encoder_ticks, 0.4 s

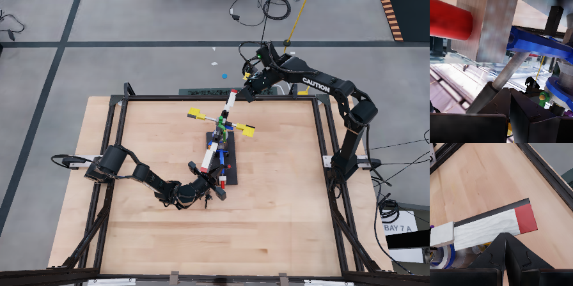R joints -48 107 86 -35 -35 1, 276 -74 176, -4 74 -67, 79 -39 -48, 0. L joints -18 125 50 67 -62 163, 8 -6 103, 69 -72 -7, 70 69 -18, 0. Camera -300 -2 1023, 40 2 -92, 1 -100 -2
1501,3266,3027,1654,1644,2054,0,1843,3470,2617,2808,1341,3899,0

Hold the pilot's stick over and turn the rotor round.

1543,3343,3130,1664,1685,2124,0,1843,3467,2614,2812,1351,3904,0
